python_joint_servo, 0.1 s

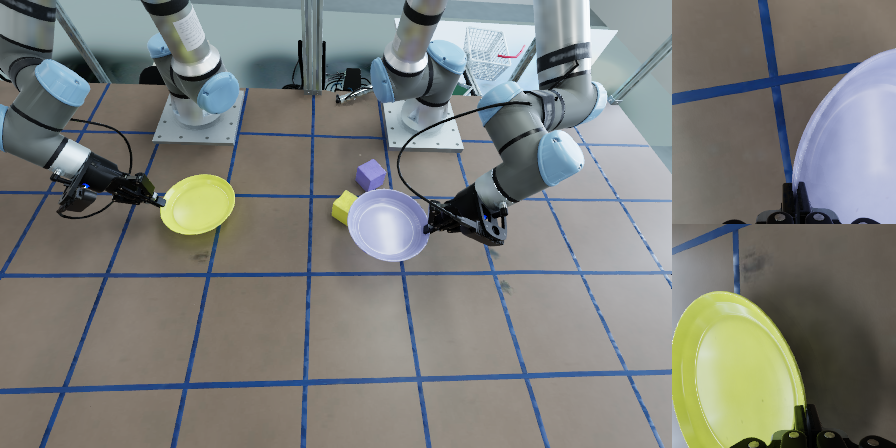R joints 46 -84 134 -113 -62 -51, 380 -379 60, 0 62 -79, 1 -79 -62, 4. L joints -73 -99 -120 -61 70 27, 474 285 109, -7 -39 -92, -15 -90 40, 5. Camera 814 22 708, -50 6 -86, 2 100 6
right.servo_j([0.804, -1.465, 2.337, -1.974, -1.075, -0.894])
right.gripper.move(0.004)
left.servo_j([-1.267, -1.722, -2.099, -1.072, 1.214, 0.479])
left.gripper.move(0.005)

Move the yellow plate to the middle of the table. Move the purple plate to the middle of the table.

right.gripper.move(0.000)
left.servo_j([-1.523, -1.755, -1.994, -1.080, 1.183, 0.303])
left.gripper.move(0.000)
